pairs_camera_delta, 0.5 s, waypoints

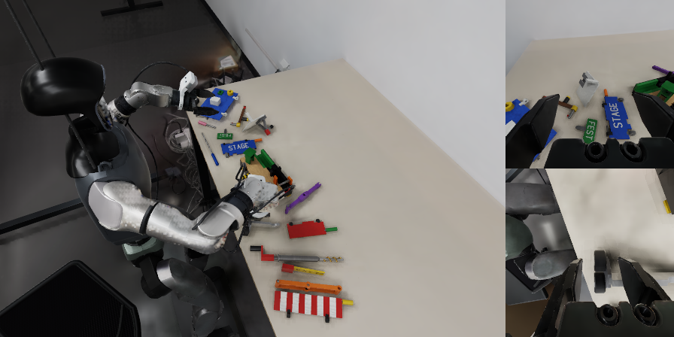R -18 137 867, -28 41 87, 96 13 25, 38. L -126 -210 989, 92 6 38, 21 76 -62, 82. Camera 792, 0 -64 -77

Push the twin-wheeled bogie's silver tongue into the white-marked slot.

R: position x=-4 y=+2 z=+12 rotation rx=+0.6 ry=-0.1 rz=-0.4 grip=+1 | L: position x=+0 y=+0 z=+0 rotation rx=-0.1 ry=-0.1 rz=+0.1 grip=+1
